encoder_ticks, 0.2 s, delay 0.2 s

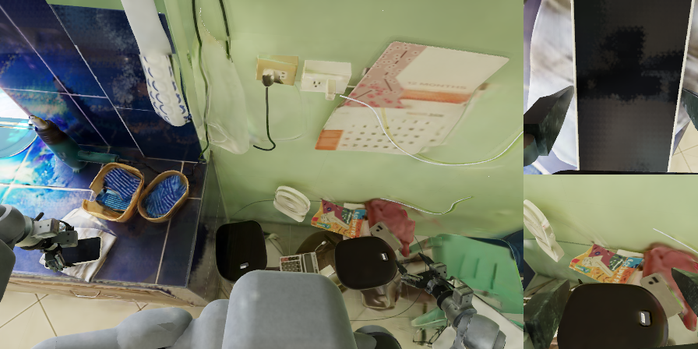R joints -109 65 87 114 22 -24 -58, 302 -468 388, 77 27 -57, 35 -94 2, 88. L joints 36 29 25 -91 -30 -14 64, 220 634 436, 3 -9 -100, -97 -26 0, 87. Camera 33 41 1440, 46 1 -89, 8 -100 2
809,2793,3043,3341,2296,1776,1386,88,2461,2376,2331,1008,1709,1884,2775,87

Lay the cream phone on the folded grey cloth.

809,2793,3043,3341,2296,1776,1386,88,2458,2387,2322,1005,1700,1884,2790,88
